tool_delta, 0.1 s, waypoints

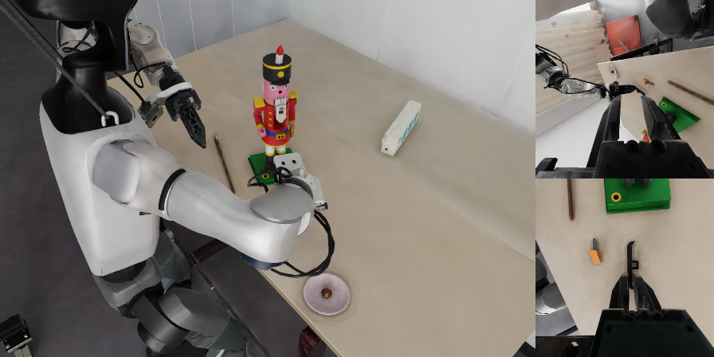R 41 599 536, -10 87 48, 98 -1 22, 6. L -125 471 603, 47 62 -63, -15 76 63, 28. Camera 624, 0 69 73, 100 0 0

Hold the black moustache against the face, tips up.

R516492483503507489494 L487501521499515500501
